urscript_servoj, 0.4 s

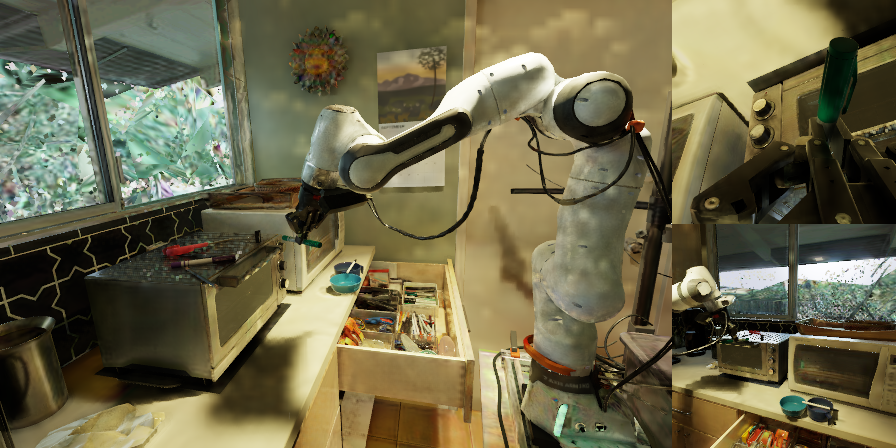R joints 5 -11 0 -122 -16 136 34, 601 17 286, 42 -16 -90, 36 93 0, 12. Camera 203 765 517, 36 -90 -23, -93 -36 -4
servoj([0.0796, -0.1964, 0.0072, -2.1352, -0.2801, 2.3662, 0.6015])
rq_move(220)

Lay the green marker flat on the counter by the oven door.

servoj([0.0932, -0.2326, -0.0618, -2.3154, -0.1935, 2.5573, 0.3346])
rq_move(255)
